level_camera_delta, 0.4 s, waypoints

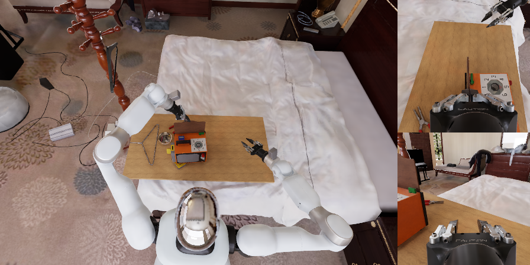R 315 1115 652, -52 34 78, 83 0 56, 41. L -34 995 714, 55 83 4, 8 0 -100, 4. Camera 1411, 2 84 54, 100 -2 0

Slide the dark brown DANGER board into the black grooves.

R500500500500500500499 L499564501500500500496
